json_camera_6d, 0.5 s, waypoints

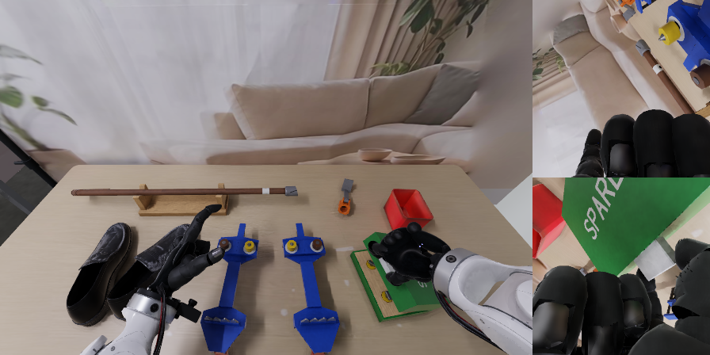R 271 198 501, -14 72 68, 10 70 -71, 29, tips -13 -130 202, 6 -168 204, -4 -124 120, -5 -129 104, 21 -117 96. L -79 131 458, 94 -34 4, -23 -55 81, 94, tips -69 97 197, -43 217 202, -4 128 108, 4 136 94, 15 128 80. Camera 622, -1 -70 -72
{"right": {"position": [0.271, 0.198, 0.501], "rotation": [0.985, 0.033, 0.167, 0.097, 0.698, -0.710], "gripper": 0.029, "thumb": [-0.013, -0.130, 0.202], "index": [0.006, -0.168, 0.204], "middle": [-0.004, -0.124, 0.120], "ring": [-0.005, -0.129, 0.104], "little": [0.021, -0.117, 0.096]}, "left": {"position": [-0.079, 0.131, 0.458], "rotation": [0.253, 0.766, 0.591, -0.229, -0.546, 0.806], "gripper": 0.094, "thumb": [-0.069, 0.097, 0.197], "index": [-0.043, 0.217, 0.202], "middle": [-0.004, 0.128, 0.108], "ring": [0.004, 0.136, 0.094], "little": [0.015, 0.128, 0.080]}}

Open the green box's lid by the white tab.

{"right": {"position": [0.337, 0.156, 0.476], "rotation": [0.888, 0.248, 0.387, 0.116, 0.694, -0.710], "gripper": 0.024, "thumb": [-0.013, -0.130, 0.202], "index": [0.006, -0.169, 0.204], "middle": [-0.004, -0.123, 0.120], "ring": [-0.005, -0.129, 0.104], "little": [0.021, -0.117, 0.096]}, "left": {"position": [-0.079, 0.131, 0.458], "rotation": [0.253, 0.766, 0.591, -0.229, -0.546, 0.806], "gripper": 0.094, "thumb": [-0.069, 0.097, 0.197], "index": [-0.043, 0.217, 0.202], "middle": [-0.004, 0.128, 0.108], "ring": [0.004, 0.136, 0.094], "little": [0.015, 0.128, 0.080]}}
